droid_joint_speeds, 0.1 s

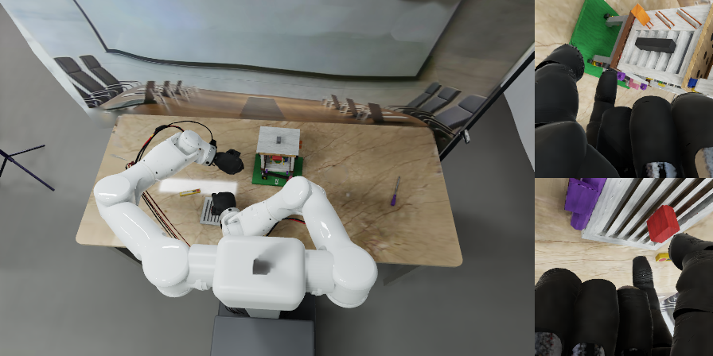R joints -17 -108 -47 -79 72 41 -67, 353 221 56, 6 71 -71, -100 8 -1, 30, tips 5 -127 189, 9 -166 190, -3 -130 114, 11 -124 105, 25 -126 96. L joints 6 -40 15 -81 111 -16 56, 500 139 181, 52 -4 -85, -22 -97 -9, 25, tips -15 140 200, -14 162 188, -25 138 99, -4 131 97, 12 130 94. Camera -166 -34 1308, 47 3 -88, 5 -100 -1

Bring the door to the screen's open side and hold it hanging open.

[-0.21, -0.11, -0.12, 0.34, -0.06, -0.09, 0.10, 0.67, 0.000, 0.000, 0.000, 0.000, 0.000, 0.000, 0.000, 0.000, 0.000, 0.000, 0.000, 0.000, 0.000, 0.000, 0.000, 0.00, 0.00, 0.00, 0.00, 0.00, 0.00, 0.00, 0.74, 0.000, 0.000, 0.000, 0.000, 0.000, 0.000, 0.000, 0.000, 0.000, 0.000, 0.000, 0.000, 0.000, 0.000, 0.000]
